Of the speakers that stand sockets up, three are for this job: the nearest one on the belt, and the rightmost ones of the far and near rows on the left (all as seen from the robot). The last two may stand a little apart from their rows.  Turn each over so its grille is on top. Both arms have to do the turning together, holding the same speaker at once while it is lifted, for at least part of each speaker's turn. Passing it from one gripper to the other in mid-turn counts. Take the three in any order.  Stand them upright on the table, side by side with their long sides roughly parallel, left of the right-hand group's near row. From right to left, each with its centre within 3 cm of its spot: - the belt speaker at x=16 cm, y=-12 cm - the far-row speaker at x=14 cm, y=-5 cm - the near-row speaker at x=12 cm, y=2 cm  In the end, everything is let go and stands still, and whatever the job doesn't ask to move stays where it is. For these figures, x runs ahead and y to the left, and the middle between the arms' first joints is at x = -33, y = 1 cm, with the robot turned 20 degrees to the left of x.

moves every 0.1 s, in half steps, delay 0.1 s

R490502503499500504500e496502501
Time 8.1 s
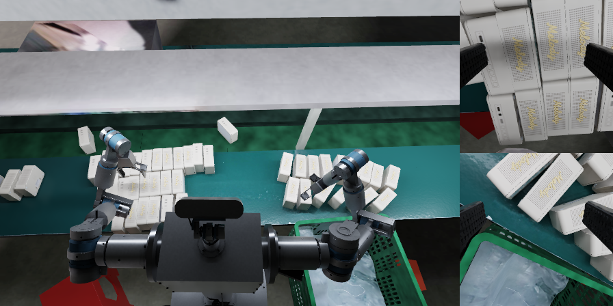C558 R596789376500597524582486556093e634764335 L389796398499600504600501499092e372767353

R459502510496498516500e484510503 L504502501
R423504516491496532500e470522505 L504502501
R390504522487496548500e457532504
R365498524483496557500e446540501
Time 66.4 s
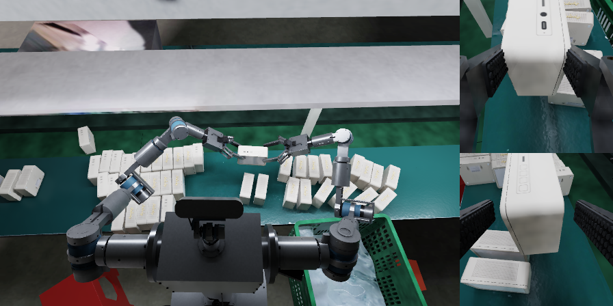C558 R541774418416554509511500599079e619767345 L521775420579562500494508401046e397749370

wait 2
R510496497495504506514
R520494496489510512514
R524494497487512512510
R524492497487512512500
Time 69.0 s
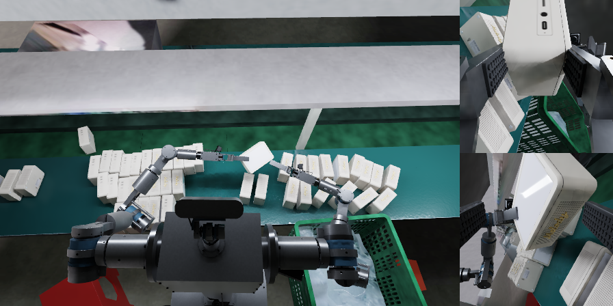C558 R549776409414505551528587540092e609791291 L524779414599517504516415449046e394778347

R498508492484512515500 L503506495481490491490
R498508492486512515500 L503504495481490491490
R498508494487510512500 L503504495481492491490
R496506495488508510500 L501504498483492492490
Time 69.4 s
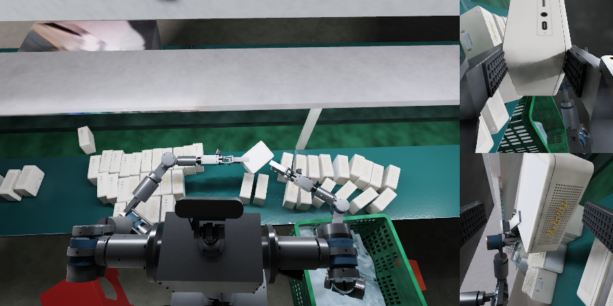C558 R548777407419501558521594527092e604793282 L525780413599511509514408464046e394783340

R498506494490508509500 L501502498486492494490
R498506494490508509500 L503504495483494492490
R499504496490508509500 L503504495483494492490
R499504496492508507500 L501502498486492494490
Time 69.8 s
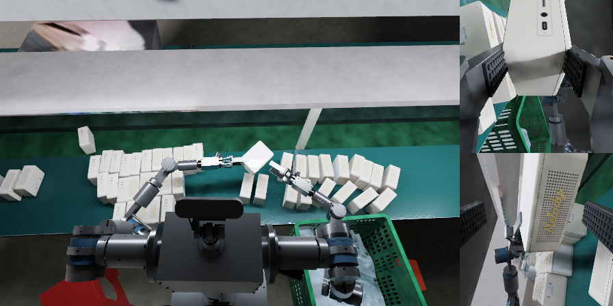C558 R547778406422500563515597519092e600792276 L525781413599507514510403477046e394786335

R499504496493506506500 L501502498486492494490e493510483
R499504496493504506500 L503504495483494492490e493508483
R499504498493506506500 L503504495485494492490
R499504498493506506500 L501504496486492494490
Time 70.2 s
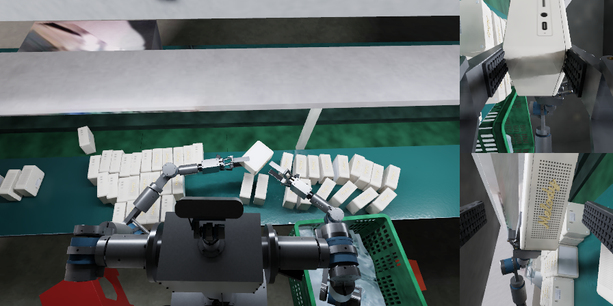C558 R547778405425500566511599513092e597792272 L526781412598503519505401489046e394788331

R499504496493504506500 L501504498484492494490
R499504498495506506500 L503504497486494494490
R499504498493506506500 L501500498493498496490
R497502497493504506500
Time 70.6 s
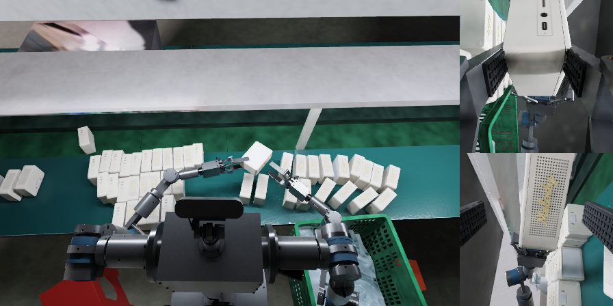C558 R547779405428500570507600507092e594792268 L526782412597501524501400501046e395790326

R499502496493504506500
R499504496493506506500
R499504498495506504500 Le487498506
R499504498493504506500 Le487498506
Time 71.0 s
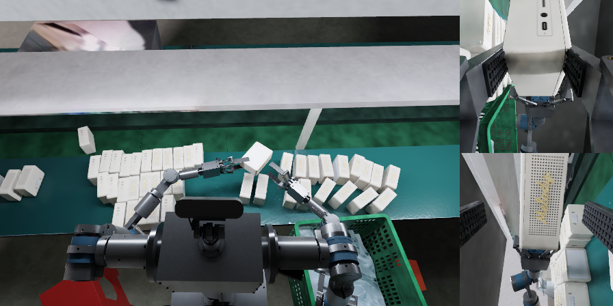C558 R547780404431500573503600502092e591791265 L526781412597501524501400501046e394790327

R499502498497502503500
hold
hold
hold
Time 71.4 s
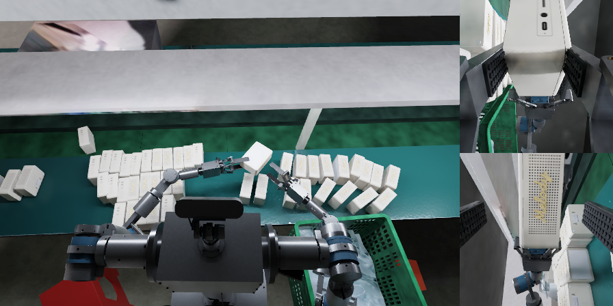C558 R547780404432500573501600501092e590791264 L526782412597501524501400501046e393790327

R496504507498502501494
R492506515498502501494
R489506518500500500495
R489506518
R489504518501502502500
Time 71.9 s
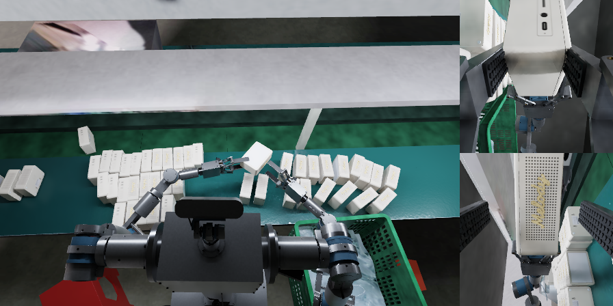C558 R545781407433501574501600500086e589791265 L526782412597501524501400501046e393790327

R489504518
R488504516498500501487
R486504517498500501487
R486502517500500500491
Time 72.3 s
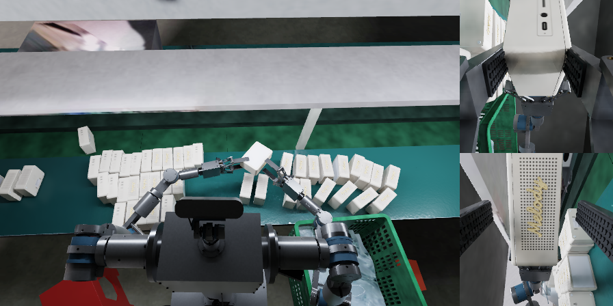C558 R543782411433501574500600500078e587792268 L526782412597501524501400501046e393790327

R486500517
R493500510500500500460
R499500502500500500460
R500500500500500500460
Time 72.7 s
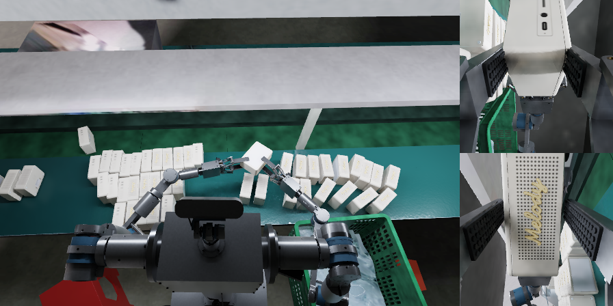C558 R541782413433501574501600500053e586793271 L526782412597501524501400501046e393790327

R500500500500500500460
R500500500500500500460
R500500500500500500460
L500500500500500500536
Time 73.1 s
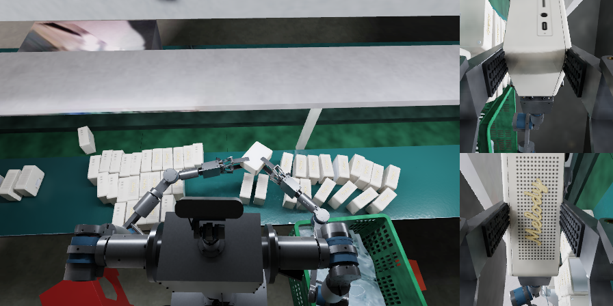C558 R541782413433501574501600500046e586793271 L526782412597501524501400501046e393790327

L500500500500500500536
L500500500500500500531
L500502500500500500513
hold
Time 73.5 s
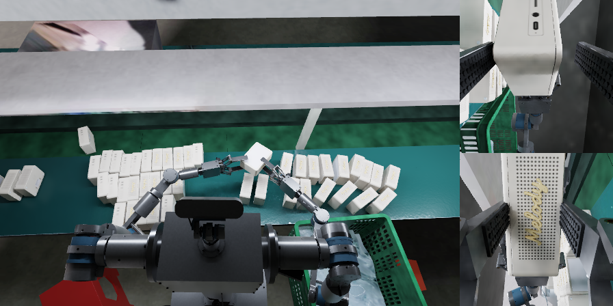C558 R541783413433502575501600499046e586793271 L526781412597501524501400501078e393790327

hold
hold
hold
R507502494498498492490 L489500497500500500514
R517504487493496483490 L479500493500500500514
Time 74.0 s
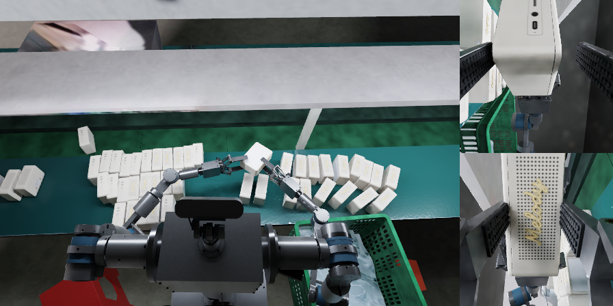C558 R540783413433502574502600498046e588793271 L526781412597501524501400500081e393790327

R520506484492496479490 L476500495500498500510
R520506484491496478490 L475504493
R520508484488494474490 L475502493e474500495
R521508486487492470490 L474500495e474498497
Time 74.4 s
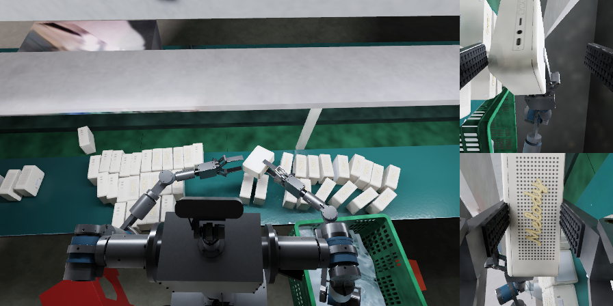C558 R544784409432518571516598491046e599792272 L521780411597500524500400500092e389791325

R519508488488490466490 L474500495
R517508487487490464490 L477500492
R518508489487492464490 L477500494
R518508489487492464490 L480500495
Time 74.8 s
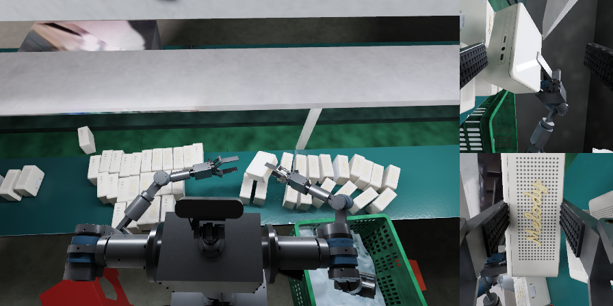C558 R548786406435542563540590482046e614789284 L516780409597500524500400500092e385791323

R519508488486492467490 L482498495
R520504490486490467490 L484498494
R518504491486490465490 L484500496
R518504491488492466490 L487500498
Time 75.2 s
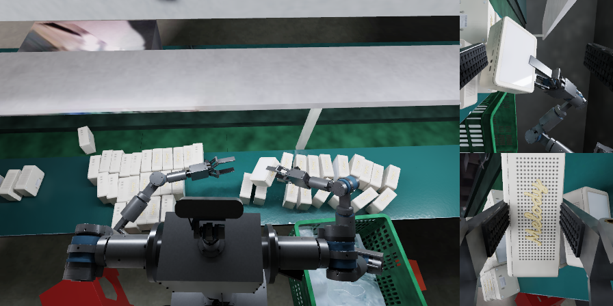C558 R553789402446567551565571475046e624783307 L511779408597500524500400500092e381791322

R519504493488492466490 L487498498
R518504491486492467490 L489498497
R518502491486492467490 L489500497
R516502491486490467490 L491500496
